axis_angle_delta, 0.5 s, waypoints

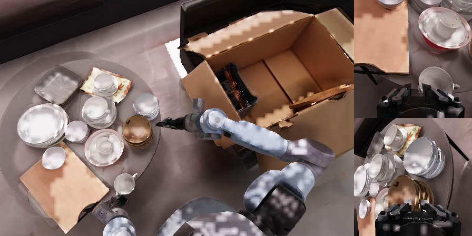R 461 -241 165, 65 33 -68, -42 -59 -69, 17. L 387 86 91, 53 -13 -84, 0 -99 15, 23. Camera 136 -23 1134, 28 -28 -92, -71 -70 0

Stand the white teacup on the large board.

right position: 0.7 1.1 -1.3; rotation: 0.37 0.85 0.37 4.0; gripper: 1.6
left position: 0.0 -0.6 -0.5; rotation: -0.25 0.73 0.63 0.2; gripper: 2.3
